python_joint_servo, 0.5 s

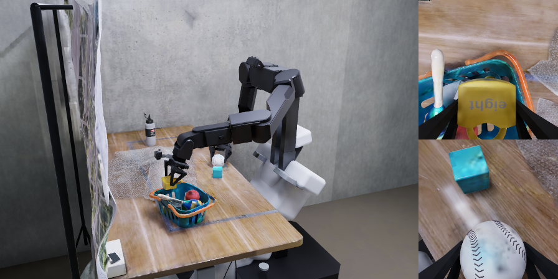R joints 1 20 42 -114 -14 4 61, 274 -14 40, 40 47 -78, 76 -65 0, 71. L joints 68 -40 -76 60 79 23 -55, 630 355 154, 42 4 -90, 7 -100 -1, 64. Camera 947 1686 824, -32 -88 -34, -94 34 0
right.servo_j([0.025, 0.344, 0.728, -1.988, -0.246, 0.072, 1.061])
right.gripper.move(0.071)
left.servo_j([1.179, -0.692, -1.326, 1.040, 1.377, 0.398, -0.960])
left.gripper.move(0.064)

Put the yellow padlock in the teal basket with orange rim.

right.servo_j([0.026, 0.340, 0.727, -1.989, -0.242, 0.072, 1.072])
right.gripper.move(0.086)
left.servo_j([1.179, -0.692, -1.325, 1.039, 1.377, 0.398, -0.959])
left.gripper.move(0.023)
